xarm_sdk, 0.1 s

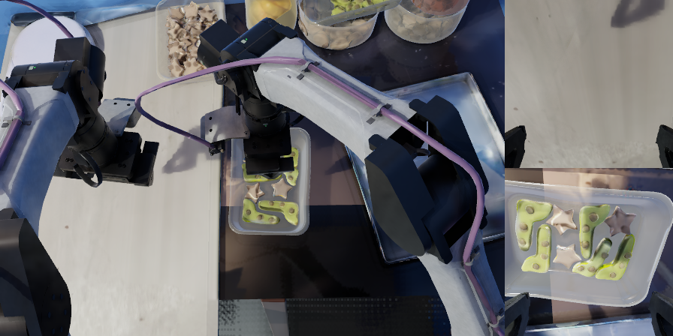R 361 -14 109, -2 -1 -100, 100 -9 -2, 83. L 346 218 134, -1 0 -100, -29 -96 0, 89. Camera -1 8 860, 41 1 -91, -14 -99 -8
right.set_servo_cartesian([361.4, -14.0, 109.3, -179.1, 0.5, 85.1])
right.set_gripper_position(786)
left.set_servo_cartesian([345.6, 218.4, 134.4, 179.7, 0.5, -16.8])
left.set_gripper_position(849)

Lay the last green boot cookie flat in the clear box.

right.set_servo_cartesian([354.7, -23.0, 142.5, -179.5, 0.0, 85.1])
right.set_gripper_position(850)
left.set_servo_cartesian([345.5, 218.4, 134.4, 179.7, 0.6, -16.9])
left.set_gripper_position(850)
